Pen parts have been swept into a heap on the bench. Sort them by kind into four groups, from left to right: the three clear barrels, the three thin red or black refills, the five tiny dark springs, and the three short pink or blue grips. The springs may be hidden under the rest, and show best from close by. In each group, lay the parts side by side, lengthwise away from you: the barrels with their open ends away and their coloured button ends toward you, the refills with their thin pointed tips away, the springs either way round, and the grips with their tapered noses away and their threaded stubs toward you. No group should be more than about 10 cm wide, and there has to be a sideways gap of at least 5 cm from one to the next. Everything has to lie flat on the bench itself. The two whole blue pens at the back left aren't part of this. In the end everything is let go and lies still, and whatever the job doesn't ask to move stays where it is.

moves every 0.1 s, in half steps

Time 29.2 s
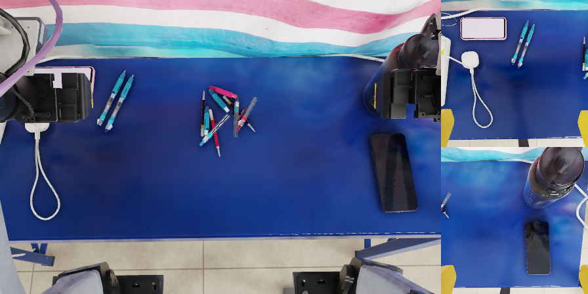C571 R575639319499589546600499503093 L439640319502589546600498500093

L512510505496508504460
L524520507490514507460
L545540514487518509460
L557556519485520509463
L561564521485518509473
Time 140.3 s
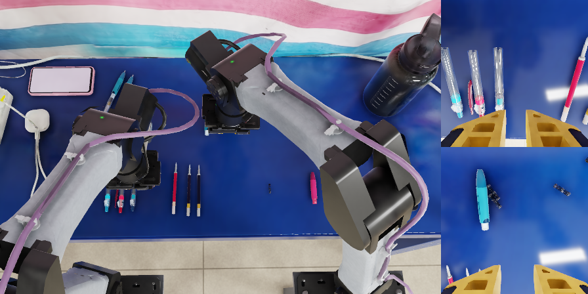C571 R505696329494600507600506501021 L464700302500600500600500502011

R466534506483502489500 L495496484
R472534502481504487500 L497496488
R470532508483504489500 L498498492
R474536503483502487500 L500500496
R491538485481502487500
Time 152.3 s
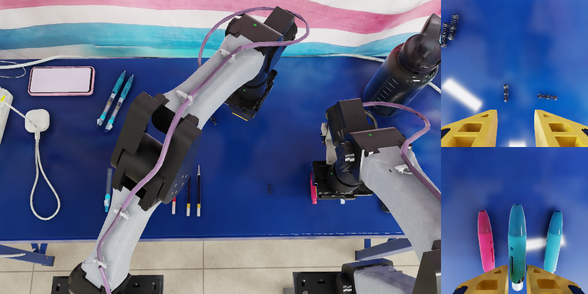C571 R558707299499600501600501502009 L518704344503600502549497587024

L499524490494500506500
L498510494
hold
L498496500
L498496500
L498496500
L498496500
L498496500
L498496500
L498496500
L498496500
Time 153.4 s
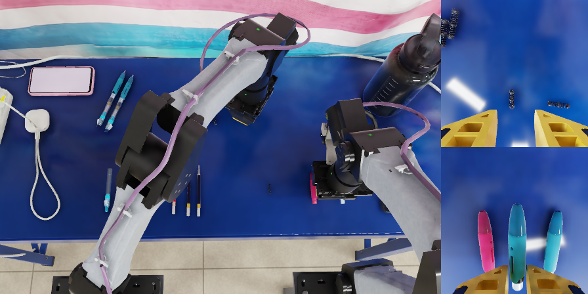C571 R558707299499600501600501502009 L518707343501600500549500587024

L500496502
L500496502
L500496502
hold
hold
R500512496 L500510498502502500500
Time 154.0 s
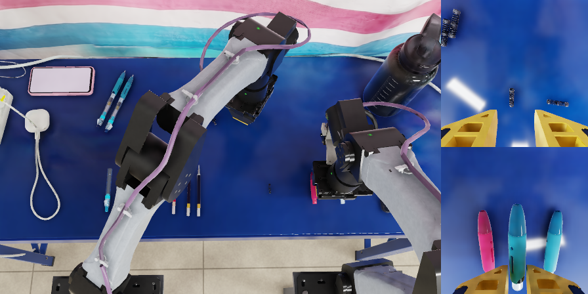C571 R558707299499600501600501502009 L518707343501600500549500587024

R502522492 L500520496502506500500
R502530492 L498528496502506500500
R500530500 L500532498502506500500
R500524508 L504528502504506498500
R497520512 L506526506506508496500
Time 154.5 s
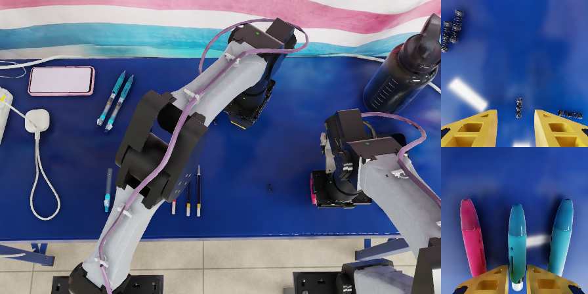C571 R558711296500600499600501502009 L517710341500600498549502587024

R497514512504498500514 L506530504504506498500
R497510512504498500507 L506530504504506498500
R497508510502498500505 L506526506504506498500
R498506508 L506530504504506498500
R498496506 L504528502502506498476
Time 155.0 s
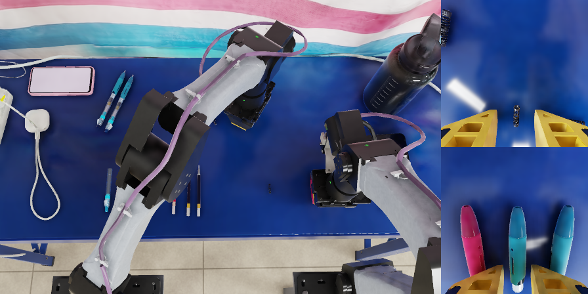C571 R558712297499600500600501502017 L517712342501600500549500587017

R500486506 L502526500502506500476
R500464506 L500526496500506500491
R500442506 L500526496500506500500
R520430507 L500514496500506500500
R538430504 L500506496500506500500
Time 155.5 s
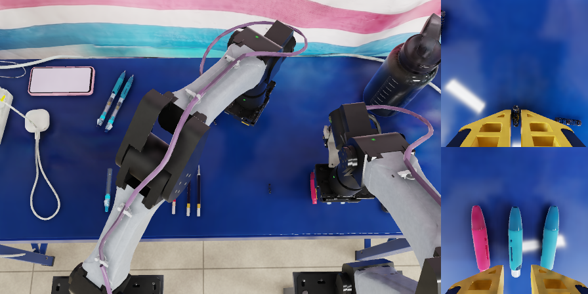C571 R560706299499600502600501501017 L518712342501600500549499587003

R548442495 L500498496
R541454490494496500500 L500494498
R530466492494492500500 L502482498
R522474495496492500500 L502474498
R516480497498492500500 L502466500
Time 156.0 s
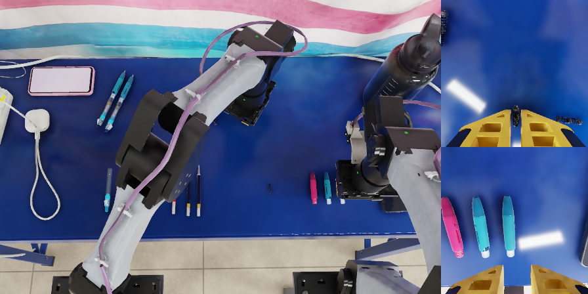C571 R567701298499600500600501500017 L518711342501600500550500587003

R514482499 L504464502
R512482503 L504464500
R512482503 L502466498
R512482505 L500468498
R512482505 L502468498
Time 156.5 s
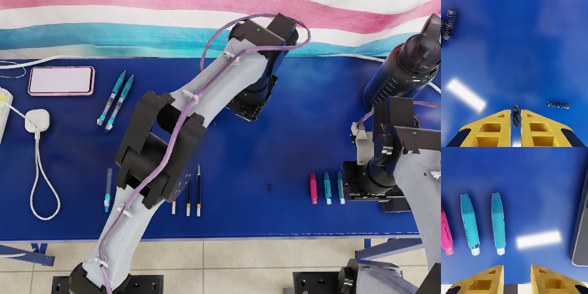C571 R570701297499600500600501501017 L518707343501600500550499587003

R508482504 L502474498
R504482504 L500480498
R500482504 L500484498
R500482504 L502486498
R500482504 L502486500
